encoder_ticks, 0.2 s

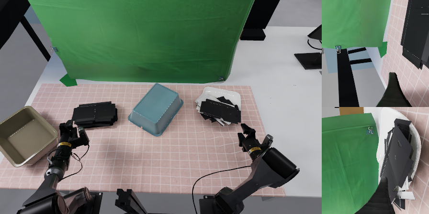R joints -53 105 -29 -65 -65 109, 339 -445 98, 95 10 -30, -30 -2 -95, 61. L joints 25 66 -16 29 -29 67, 304 387 170, 93 19 -33, -32 -9 -94, 42. Camera -101 -39 941, 56 1 -83, 2 -100 0
1447,3247,1715,1310,1304,3292,61,2329,2794,1866,2379,1720,2806,42

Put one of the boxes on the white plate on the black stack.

1443,3249,1714,1305,1299,3292,60,2411,2681,1869,2761,1675,2481,49
